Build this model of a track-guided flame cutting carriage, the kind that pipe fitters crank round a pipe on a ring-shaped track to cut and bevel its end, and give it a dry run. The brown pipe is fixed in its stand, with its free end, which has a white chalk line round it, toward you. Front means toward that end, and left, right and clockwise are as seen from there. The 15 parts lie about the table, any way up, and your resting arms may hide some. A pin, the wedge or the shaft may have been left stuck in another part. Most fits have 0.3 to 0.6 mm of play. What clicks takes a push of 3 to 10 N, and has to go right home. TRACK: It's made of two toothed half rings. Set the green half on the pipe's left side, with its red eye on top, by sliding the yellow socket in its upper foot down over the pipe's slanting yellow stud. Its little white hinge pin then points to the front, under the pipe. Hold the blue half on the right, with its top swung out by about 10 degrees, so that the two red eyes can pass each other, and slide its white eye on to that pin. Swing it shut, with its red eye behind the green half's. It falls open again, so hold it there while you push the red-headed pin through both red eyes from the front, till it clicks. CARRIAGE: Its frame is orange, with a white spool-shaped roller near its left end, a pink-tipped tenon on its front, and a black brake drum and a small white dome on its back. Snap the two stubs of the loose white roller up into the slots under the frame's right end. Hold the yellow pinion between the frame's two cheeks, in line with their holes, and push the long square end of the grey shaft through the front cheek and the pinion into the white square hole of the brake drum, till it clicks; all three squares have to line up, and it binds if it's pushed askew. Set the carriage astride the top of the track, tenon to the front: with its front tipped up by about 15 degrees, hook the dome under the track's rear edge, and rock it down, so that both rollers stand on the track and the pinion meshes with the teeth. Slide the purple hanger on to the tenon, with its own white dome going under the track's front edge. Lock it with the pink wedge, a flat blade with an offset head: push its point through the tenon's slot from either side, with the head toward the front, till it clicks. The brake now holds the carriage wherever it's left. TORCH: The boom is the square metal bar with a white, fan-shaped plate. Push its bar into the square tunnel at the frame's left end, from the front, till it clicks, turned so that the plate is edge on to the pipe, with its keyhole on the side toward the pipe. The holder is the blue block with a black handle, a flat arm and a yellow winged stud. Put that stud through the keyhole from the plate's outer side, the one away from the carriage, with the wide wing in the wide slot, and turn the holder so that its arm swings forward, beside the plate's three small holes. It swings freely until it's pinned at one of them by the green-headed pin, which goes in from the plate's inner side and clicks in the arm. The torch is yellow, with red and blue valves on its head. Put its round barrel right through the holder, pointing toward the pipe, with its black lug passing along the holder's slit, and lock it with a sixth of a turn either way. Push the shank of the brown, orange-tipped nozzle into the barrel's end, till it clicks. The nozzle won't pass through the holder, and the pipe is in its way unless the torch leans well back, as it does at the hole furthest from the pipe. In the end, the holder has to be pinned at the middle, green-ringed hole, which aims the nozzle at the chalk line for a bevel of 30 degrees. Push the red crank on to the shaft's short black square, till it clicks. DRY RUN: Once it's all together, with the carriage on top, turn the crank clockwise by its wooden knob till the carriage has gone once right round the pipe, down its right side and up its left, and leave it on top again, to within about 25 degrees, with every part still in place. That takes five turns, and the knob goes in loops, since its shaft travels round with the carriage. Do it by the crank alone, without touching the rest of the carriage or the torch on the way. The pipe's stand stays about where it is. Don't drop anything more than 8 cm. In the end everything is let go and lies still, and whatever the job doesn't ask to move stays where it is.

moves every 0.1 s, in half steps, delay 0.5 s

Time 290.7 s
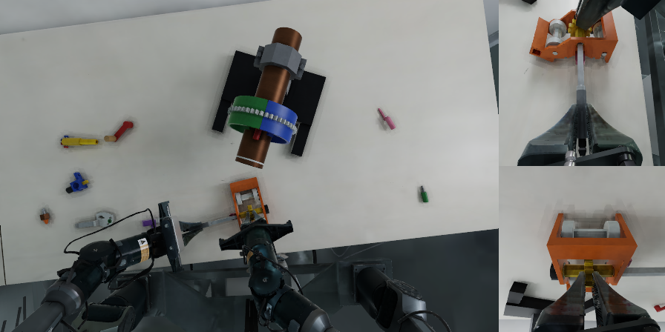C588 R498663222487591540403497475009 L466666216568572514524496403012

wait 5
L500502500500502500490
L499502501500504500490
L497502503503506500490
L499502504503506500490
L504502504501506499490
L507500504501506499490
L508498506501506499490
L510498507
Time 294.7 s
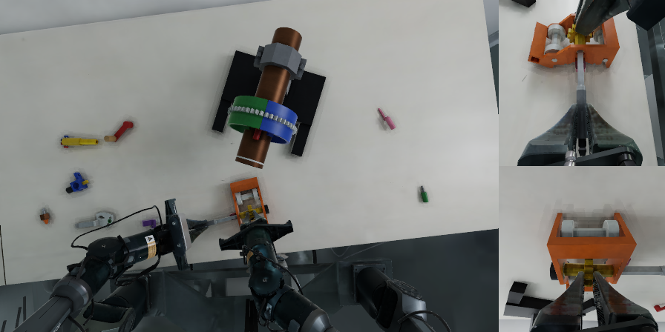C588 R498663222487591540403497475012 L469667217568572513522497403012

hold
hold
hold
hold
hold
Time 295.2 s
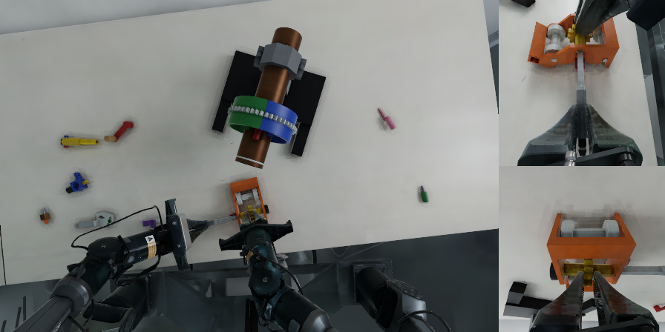C588 R498663222487591540403497475013 L469667217568572513522497403012

hold
L503500503
L508500503
L511500503
L514500506
L514500506
L514500506
L514498506
L516498504
L516500504
L517500506
L511500506
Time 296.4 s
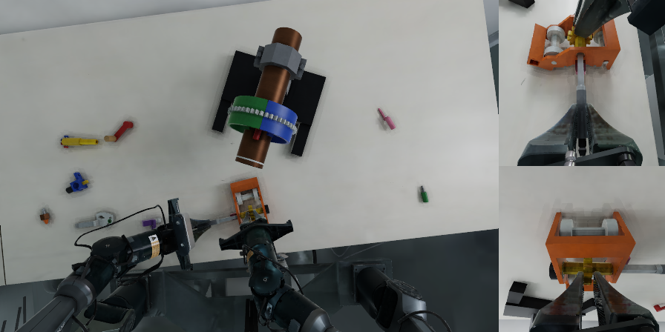C588 R498663222487591540403497475013 L471667217568572513522497403012

L507500504
L503500503
hold
hold
hold
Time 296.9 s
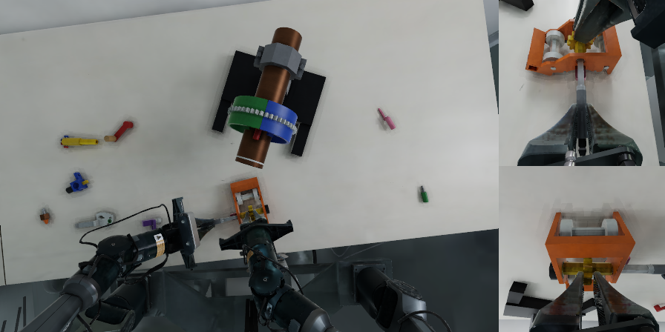C588 R498663222487591540403497475013 L474667218568572513522497403012

hold
R499500499500500500512
R499500499500500500512
R500500500500500500506
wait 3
R500486500
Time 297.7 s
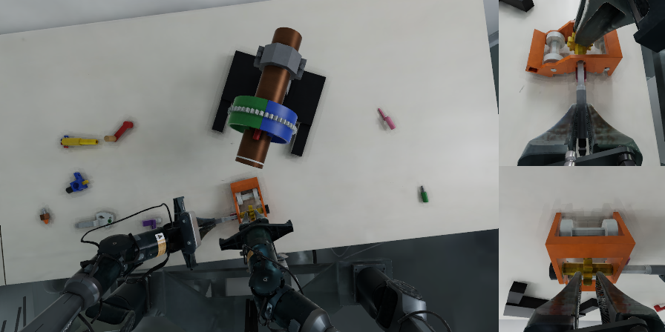C588 R498663222487591540403497475018 L474667218568572513522497403012

R500474503
R500464506
R500458508
R500454511
R503454511
R501468510
R501482507
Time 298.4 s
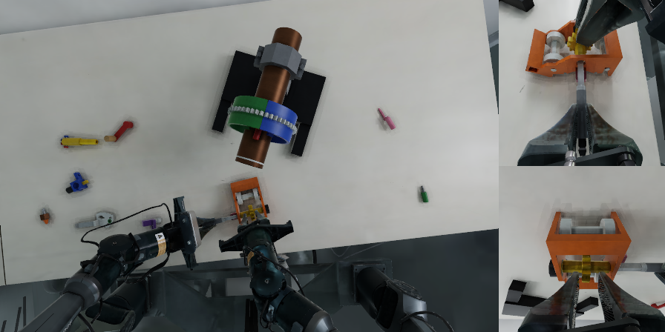C588 R498661222486591540404496473024 L474667218568572513522497403012

R503492506
R501494504
R501494504
R500494503
R500496503
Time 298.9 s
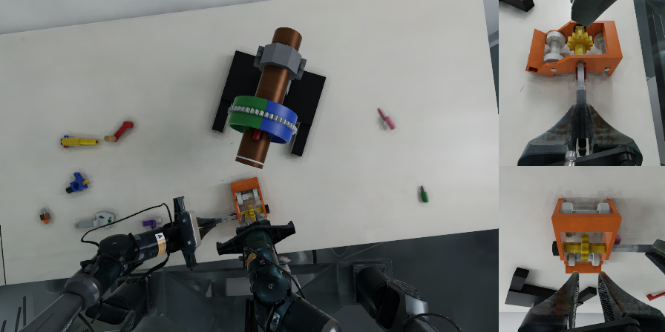C588 R497654223485591540404496473024 L474667218568572513522497403012

hold
hold
hold
hold
R506500497494516506507
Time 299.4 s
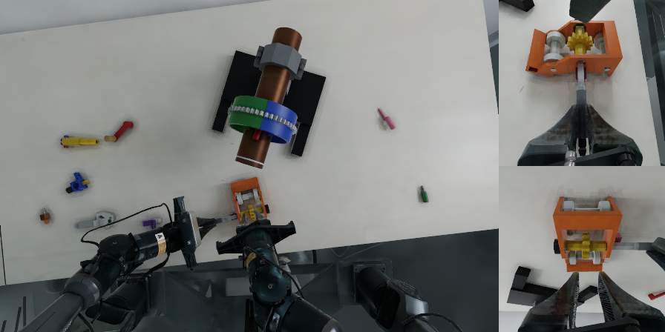C588 R498653223486591540403497474024 L474667218568572513522497403012

R508498494489530511507
R513498493486542517500
R511498492486546517500
R513500490484548516500
R514502489483548517500
R513500490483550517500
R511500489483548517500
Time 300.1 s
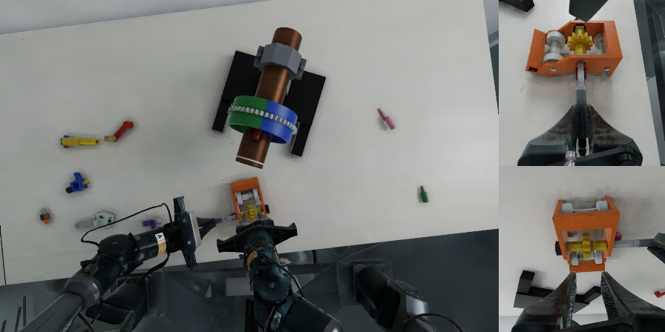C588 R498653223487591539402494480030 L474667218568572513522497403012

R513502487483548514500
R511502489483548514500
R511504489483550514500
R510504487483550514500
R510504487483550514500
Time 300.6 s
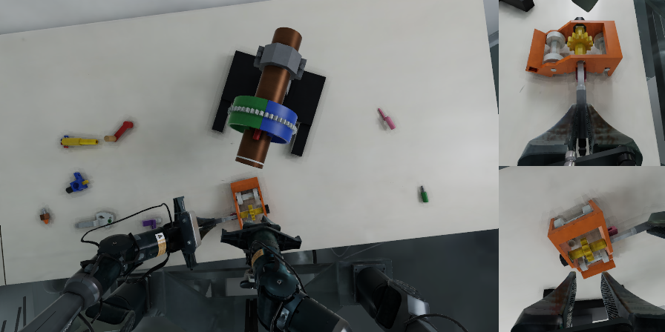C588 R500652222487593533402482513030 L474667218568572513522497403012

R510504487483550514500
R510504487483550514500
R511506486483548511500
R513508484483548511500
R513510484482550510500
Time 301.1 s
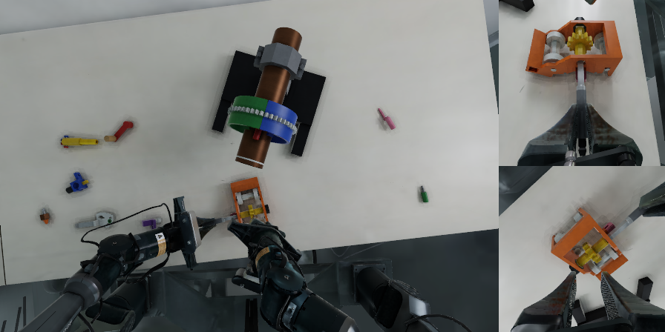C588 R503651220488596527414476546030 L474667218568572513522497403012

R513510484482550510500
R513508484482550510500
R511508486482550510500
R511508486480550508500
R511510486482550507500
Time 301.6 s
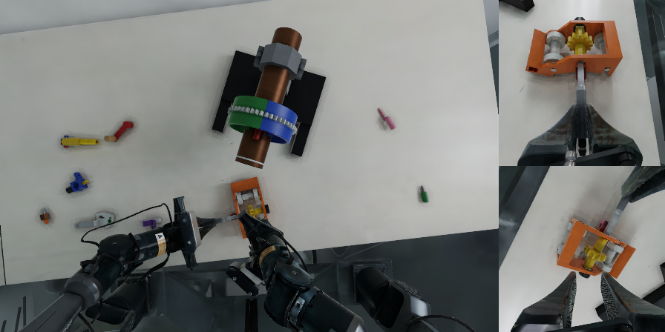C588 R504651219486597520439476576030 L474667218568572513522497403012

R510510487482550507500
R510510487482550507500
R509508486482550507500
R509508486482550507500
R507508487482550507500
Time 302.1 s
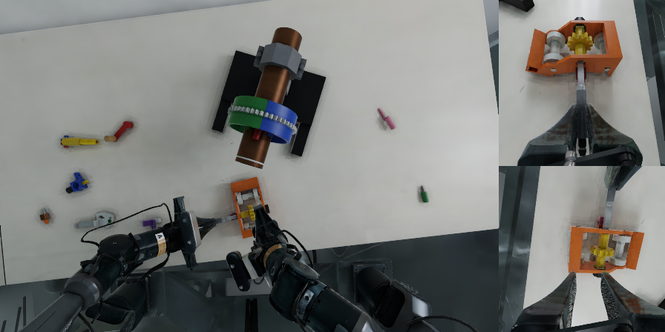C588 R505651217484598513470482594030 L474667218568572513522497403012

R507508487480550506500
R506508489480550506500
R507508490480550506500
R507510490480550506500
R507510490482550504500
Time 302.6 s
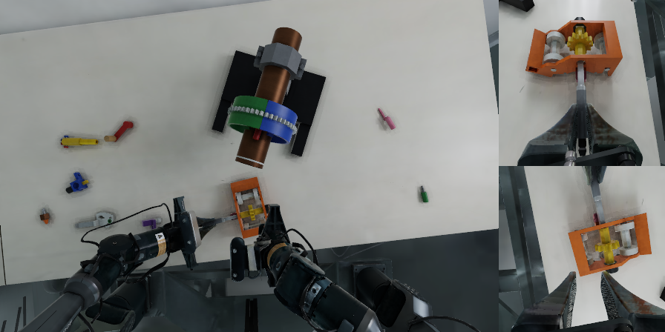C588 R507652215482598508504493600030 L474667218568572513522497403012

R504510490482550504500
R503508494487536504500
R501506496493520501500
R501506499499508501500
R500506500
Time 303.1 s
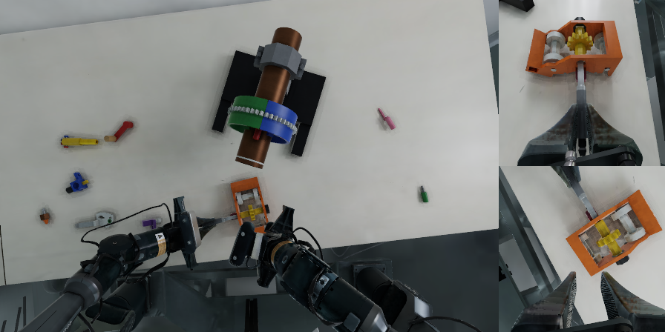C588 R507652214479598502534505594030 L474667218568572513522497403012

R500506500
R500506500
R500504500
hold
hold
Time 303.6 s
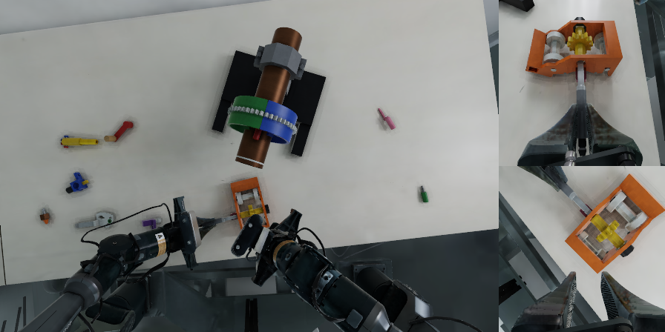C588 R508653213478598499552513584030 L474667218568572513522497403012

hold
hold
R500500497493516501500
R501502496489530503500
R501502496483542503500
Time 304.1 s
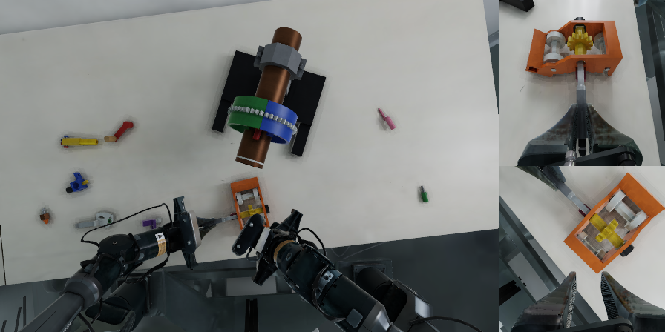C588 R508653213478597499554513583030 L474667218568572513522497403012

R501502499482546504500
R500500500482548504500
R499502499482548504500
R499502499482548504500
R499502501482548504500
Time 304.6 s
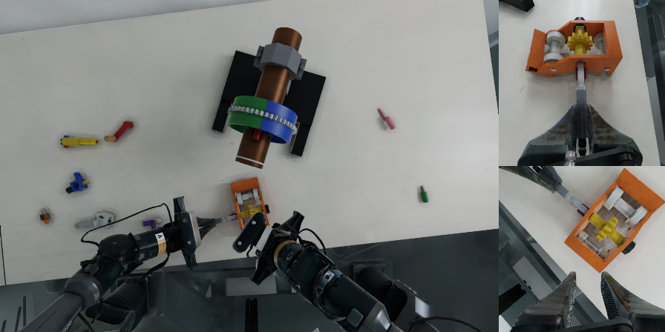C588 R508654212477597498561516577030 L474667218568572513522497403012

R499500501480548503500
R499500501480548503500
R500502500480548503500
R501504501480548503500
R500502503479548501500
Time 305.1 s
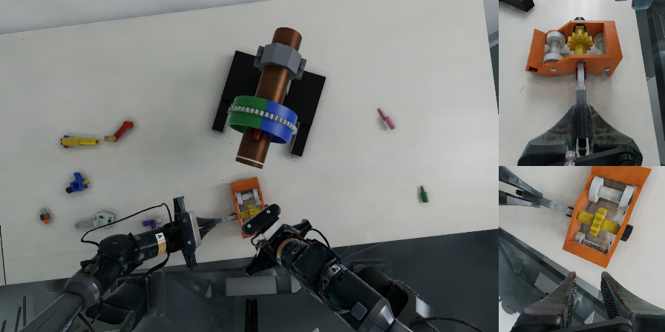C588 R508654211473596494582527550030 L474667218568572513522497403012

R499502504479546501500
R500502503480546500500
R500506503480546500500
R500506503479548501500
R500506503477548500500
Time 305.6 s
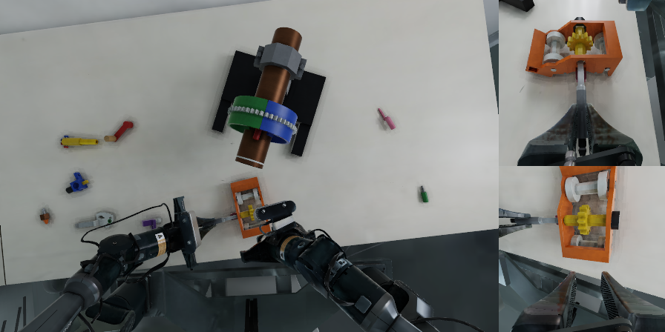C588 R508655210468594491593533515030 L474667218568572513522497403012

R500506503477548500500
R500506503477546500500
R501508504477546500500
R500508506477546500500
R500508506476546499500
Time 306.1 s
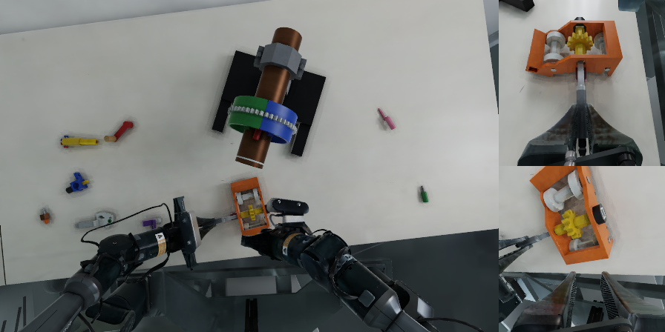C588 R508655210465593490593533483030 L474667218568572513522497403012

R500510506476546499500
R501512504475546497500
R501514504475546497500
R501514504475546497500
R501514504473546499500
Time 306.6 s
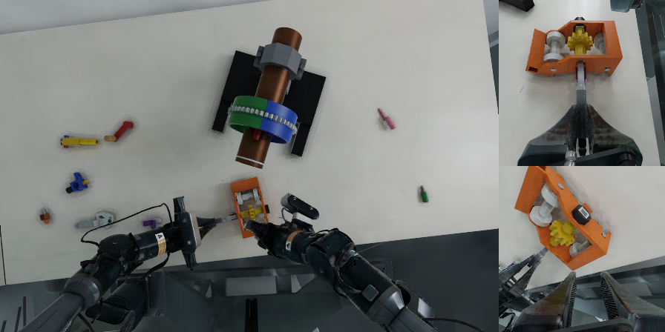C588 R507655210459591489579529446030 L474667218568572513522497403012

R501514504473546499500
R501514504472546497500
R501514504472546497500
R499514504472546497500
R500512503480530497500
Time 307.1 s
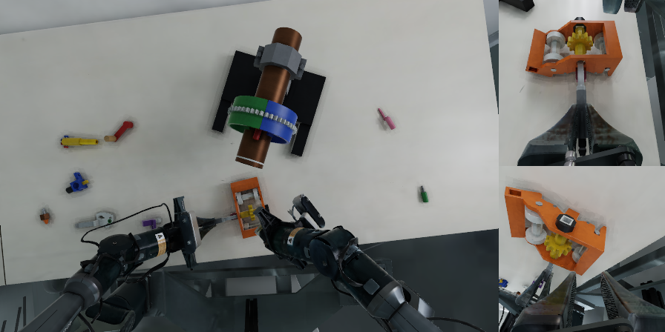C588 R507656211456589488557518420030 L474667218568572513522497403012

R501510501489516497500
R504508499494506497500
R504508499
R503508497
R503508497
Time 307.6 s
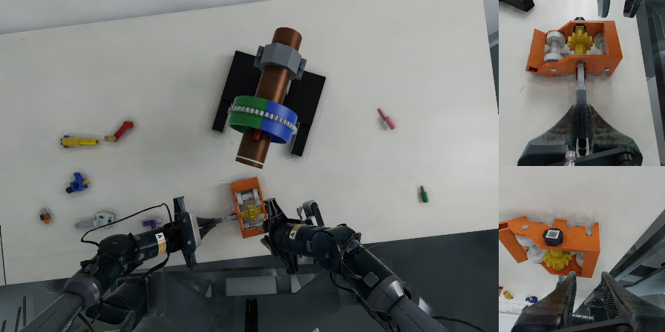C588 R506657212452587488529503404030 L474667218568572513522497403012

R504506499
R503504500
hold
hold
hold
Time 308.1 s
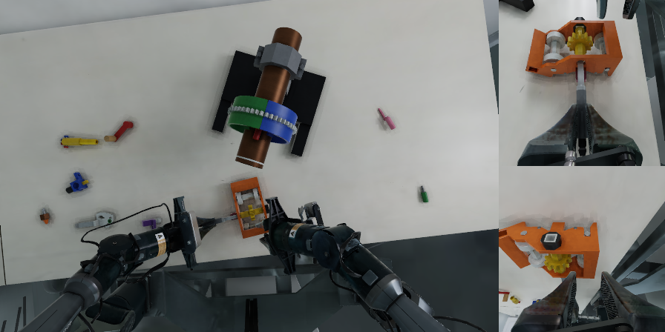C588 R506658212452587488525501403030 L474667218568572513522497403012

hold
R494512494
R489522492499498499500
R487522490
R486520491
R486516491
R489512492
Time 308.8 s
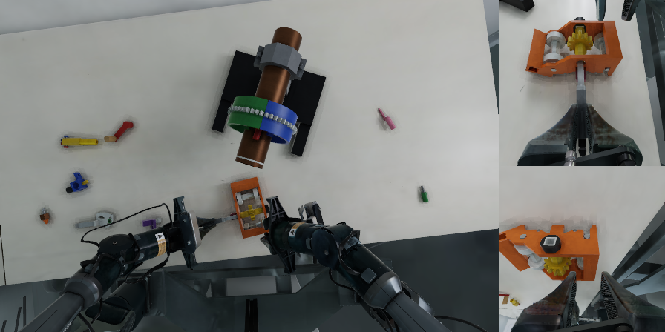C588 R506659212452587488524500403030 L474667218568572513522497403012

R490512493
R490512493
R489514492
R490512493
R490510493
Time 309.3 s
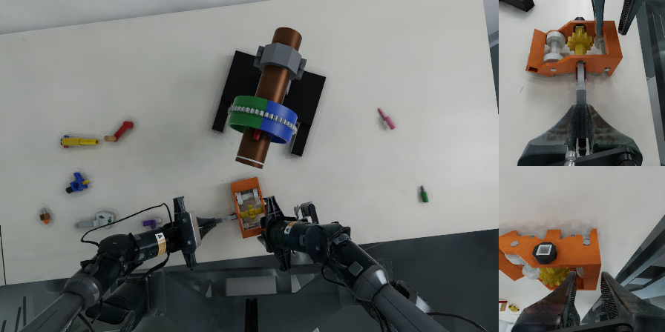C588 R504663212453587488523498403030 L474667218568572513522497403012

R493506493
R493506493
R494504494
R494502494
R496500493
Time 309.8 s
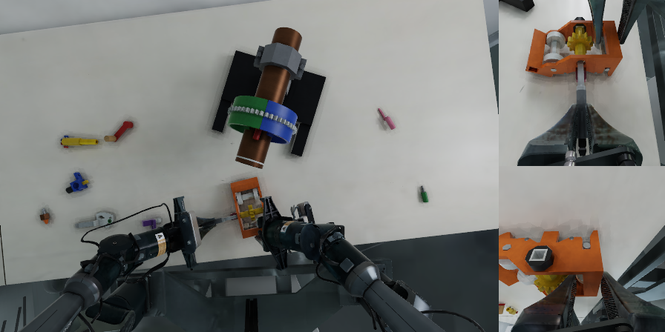C588 R503665211453587488523498403030 L474667218568572513522497403012

R497500494
R497500494501496501470
R497500494501496501470
R497498497501498501483
R497500497500498500483
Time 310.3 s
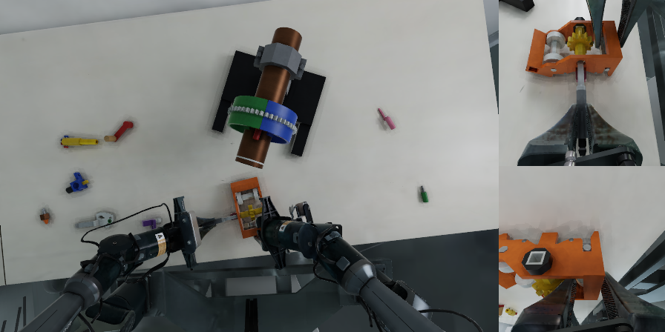C588 R502667211453588488523498403030 L474667218568572513522497403012

R497500497500498500483
R500498497
R500500497
hold
hold
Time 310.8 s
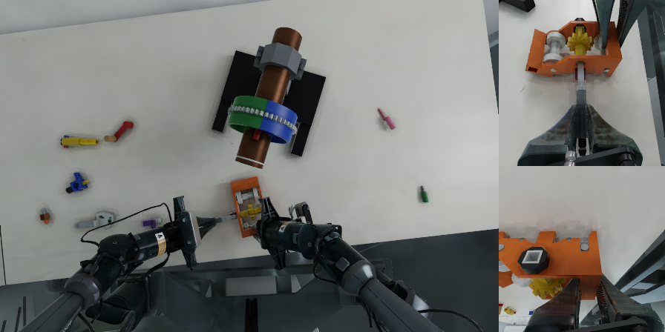C588 R502667211453587487524499403018 L474667218568572514523497403012

L506500500503500500506
L510500501
L513500501
L511502503503500500500
L513500504
L514500506506502500500
L516500507507502501500
L516500507507502501500
L516500507506502500500
L514500506
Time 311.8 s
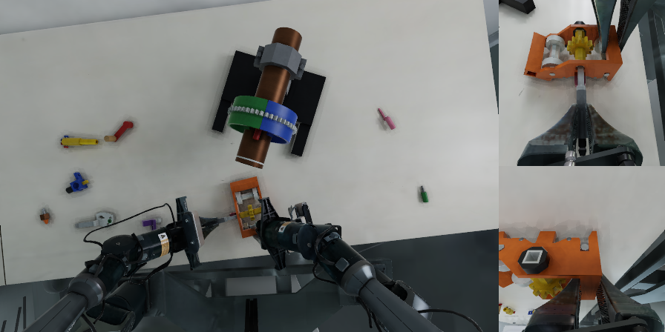C588 R502667211453587487524499403018 L476667218568572514524497403012

L508500506
L504500504
L501500504
hold
hold
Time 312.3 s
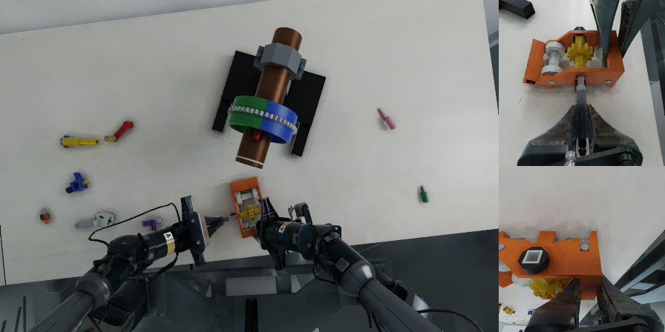C588 R502667211453587487524499403018 L479667219569571516523499403012

hold
L503500503
L506500503504500501500
L506500503
L506498503
L506498503
L507498501
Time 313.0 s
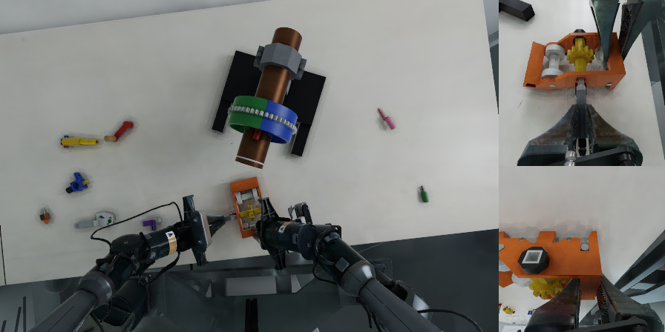C588 R502667211453587487524499403018 L480667219569571516523499403012

L507498501
L507500501
L504500501
hold
hold
